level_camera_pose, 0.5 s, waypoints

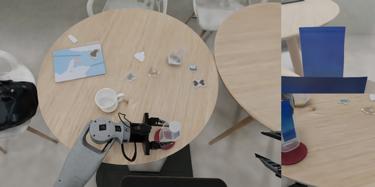R 383 544 71, -75 45 48, 55 3 83, 82. L 114 631 122, 97 26 2, 2 0 -100, 57. Camera 759, 0 91 41, 100 0 0
R596636268425545548555503583082 L529658280597526502502500400057

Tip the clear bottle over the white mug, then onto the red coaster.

R596636268425544548555503583082 L529663280597526502502500400017
